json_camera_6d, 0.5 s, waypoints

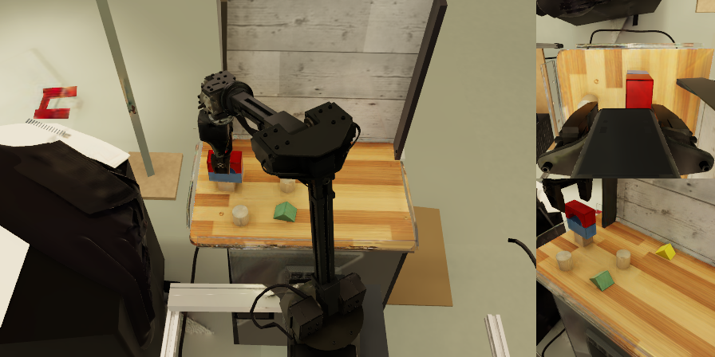R -75 -41 909, -1 61 80, 4 -79 61, 55. Camera 809, 0 -60 -80
{"arm": {"position": [-0.075, -0.041, 0.909], "rotation": [-0.999, -0.037, 0.018, 0.041, -0.794, 0.606], "gripper": 0.055}}

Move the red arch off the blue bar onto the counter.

{"arm": {"position": [-0.075, -0.049, 0.916], "rotation": [-0.999, -0.031, 0.031, 0.043, -0.795, 0.605], "gripper": 0.056}}
